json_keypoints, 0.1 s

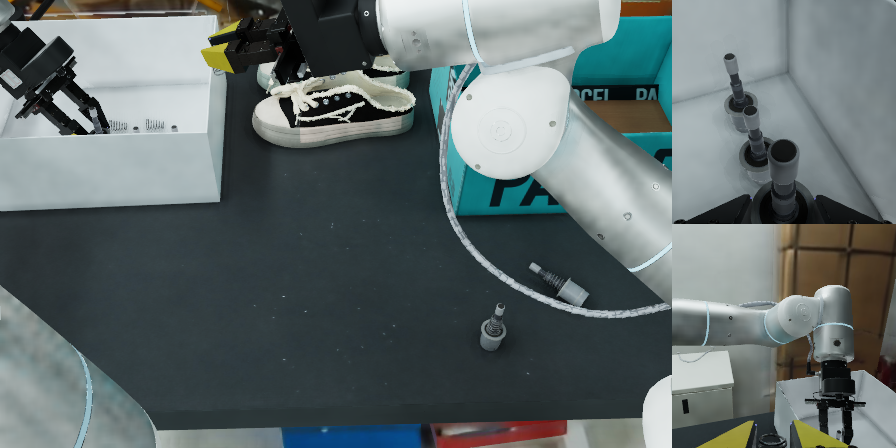R 678 159 368, 22 92 -34, 97 -23 0, 15. L 879 398 77, -20 -60 -77, -95 33 -1, 31. Camera 57 43 813, 66 -1 -75, -1 -100 1
{"right": {"points": [651.4, 49.1, 409.0, 660.6, 163.0, 368.4, 694.7, 154.8, 368.4]}, "left": {"points": [902.2, 470.5, 170.1, 854.3, 406.4, 77.0, 902.8, 389.7, 77.8]}}

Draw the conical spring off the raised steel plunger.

{"right": {"points": [651.3, 48.9, 409.0, 662.4, 162.3, 368.4, 692.8, 155.0, 368.3]}, "left": {"points": [901.8, 471.3, 137.6, 868.4, 402.2, 44.9, 887.3, 395.7, 45.0]}}
